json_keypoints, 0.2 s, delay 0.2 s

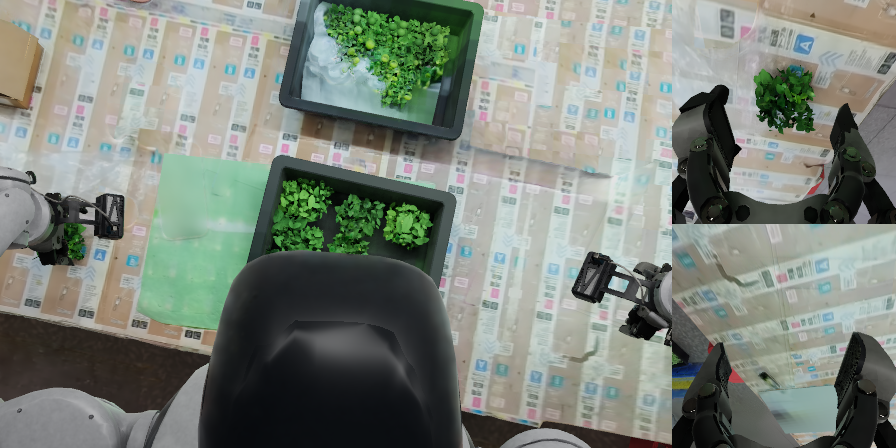R 247 -459 162, 0 0 -100, 94 -34 0, 90. L 258 451 95, 1 -1 -100, -99 -14 -1, 78. Camera 136 -7 1276, 16 2 -99, 11 -99 0
{"right": {"points": [246.5, -458.8, 282.0, 195.0, -440.4, 162.0, 298.2, -477.5, 162.1]}, "left": {"points": [257.2, 452.8, 215.0, 209.6, 444.4, 94.7, 306.5, 458.1, 95.3]}}

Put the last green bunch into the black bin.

{"left": {"points": [253.1, 486.3, 209.5, 204.9, 478.0, 89.4, 302.0, 493.2, 89.6]}}
